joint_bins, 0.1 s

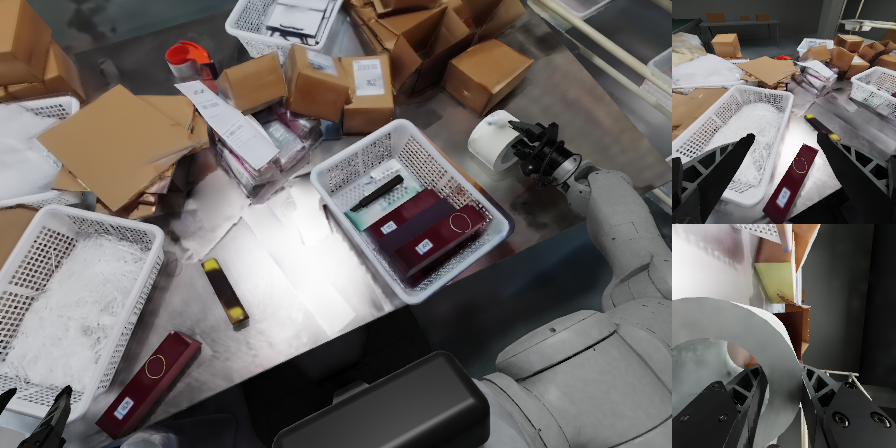R joints -99 -27 88 -47 -42 -42 -28, 441 -615 128, 98 12 -18, 18 2 98, 27. L joints 133 -65 -166 -128 -18 48 -79, 256 407 283, 76 -31 -57, -37 -93 1, 82. Camera 117 6 808, 36 -16 -92, -41 -91 0

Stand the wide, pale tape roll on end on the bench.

121 131 133 122 134 130 131 0 128 128 128 128 128 128 128 255
